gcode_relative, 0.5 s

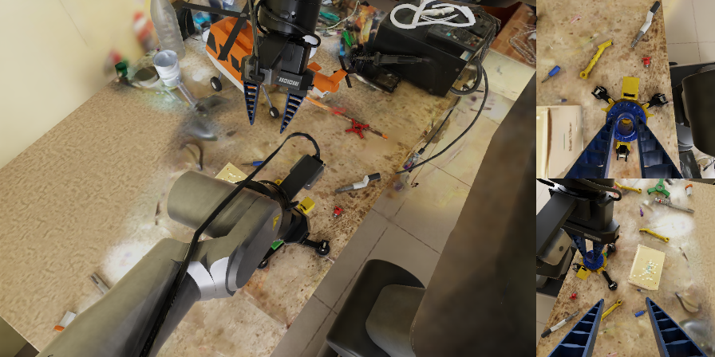R 367 -92 266, -13 49 -86, 97 26 1, 52. L 258 -9 138, -6 -50 -87, -99 11 1, 24. Camera 156 215 733, 27 -40 -88, -82 -57 0

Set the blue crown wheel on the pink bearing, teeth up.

T1 G91 G1 X0.0 Y0.0 Z0.0 A0.0 B0.0 C0.0 S51.0
T2 G91 G1 X-0.4 Y0.0 Z-6.4 A0.0 B0.0 C0.0 S0.0
